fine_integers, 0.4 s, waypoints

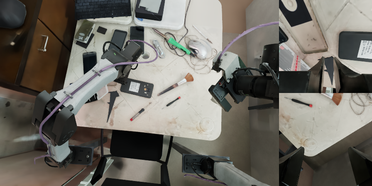R 294 -277 235, 29 35 -89, 80 -60 3, 87. L 355 117 56, 21 15 -97, -25 -95 -21, 18. Camera 157 -6 766, 20 2 -98, 7 -100 -1
29438,-27747,23537,-25797,-12955,-6385,8700,35520,11662,5627,-29174,4048,-2827,1776

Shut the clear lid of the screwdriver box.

30203,-24979,20769,-23171,-15938,-5757,8700,34215,17748,10105,-28773,3198,-3117,1800
